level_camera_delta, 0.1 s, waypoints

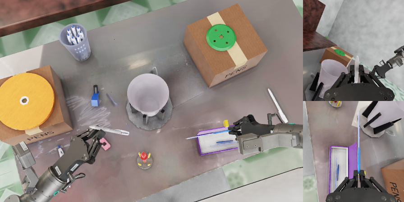R 224 909 181, -63 74 23, -16 -41 90, 4. L -123 773 151, 69 -18 70, 56 -47 -68, 9. Camera 1045, 0 96 28, 100 0 0

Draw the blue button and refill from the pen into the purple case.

R547524486493501485496 L505516504504515515491
